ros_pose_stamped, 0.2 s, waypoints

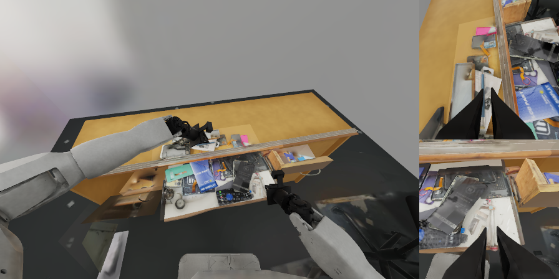R 419 -215 61, 69 10 -71, 14 -99 0, 18. L 631 74 141, 22 -63 -74, -97 -13 -18, 14. Base. Camera 160 59 727, 63 0 -77, 0 -100 0
right_pose: {position: {x: 0.4190, y: -0.2148, z: 0.0606}, orientation: {x: -0.924, y: -0.067, z: -0.377, w: 0.028}}
right_gripper: {position: 0.0184}
left_pose: {position: {x: 0.6313, y: 0.0742, z: 0.1411}, orientation: {x: 0.681, y: -0.638, z: 0.319, w: 0.165}}
left_gripper: {position: 0.0143}
base: {forward: 0.0000, left: 0.0000, turn_left: 0.000}

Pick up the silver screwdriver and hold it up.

right_pose: {position: {x: 0.4199, y: -0.2139, z: 0.0613}, orientation: {x: -0.923, y: -0.060, z: -0.380, w: 0.028}}
right_gripper: {position: 0.0176}
left_pose: {position: {x: 0.6203, y: 0.0613, z: 0.1568}, orientation: {x: 0.677, y: -0.639, z: 0.319, w: 0.177}}
left_gripper: {position: 0.0139}
base: {forward: 0.0000, left: -0.0001, turn_left: 0.000}
